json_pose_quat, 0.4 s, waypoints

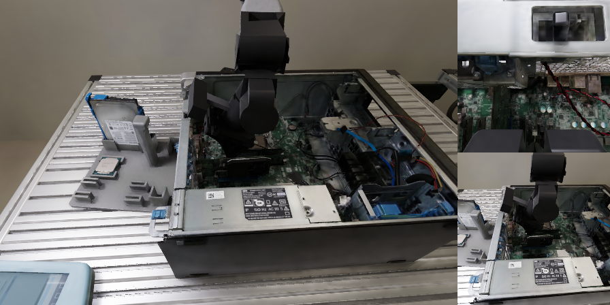R 410 117 59, 22 -40 -89, -89 -46 -1, 0. Camera 747 245 451, -64 -26 -73, -39 92 2
{"arm": {"position": [0.410, 0.117, 0.059], "rotation": [0.119, 0.830, -0.506, 0.202], "gripper": 0.000}}

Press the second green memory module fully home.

{"arm": {"position": [0.400, 0.113, 0.030], "rotation": [0.126, 0.832, -0.505, 0.192]}}
